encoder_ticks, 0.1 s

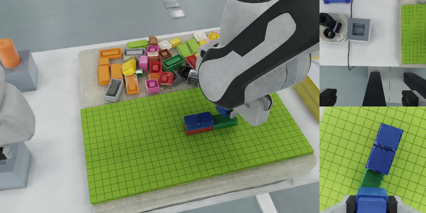R joints -14 12 18 -142 -8 152 -55, 472 -208 62, -2 0 -100, 94 35 -2, 32. L joints 0 -37 0 -159 1 121 44, 328 251 245, -1 2 -100, 0 -100 -2, 78. Camera 60 41 621, 62 -14 -78, -22 -98 0
1894,2186,2249,436,1958,3777,1425,32,2050,1622,2043,236,2058,3424,2553,78

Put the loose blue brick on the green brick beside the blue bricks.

1917,2175,2236,409,1961,3807,1535,0,2050,1622,2043,236,2058,3424,2553,78
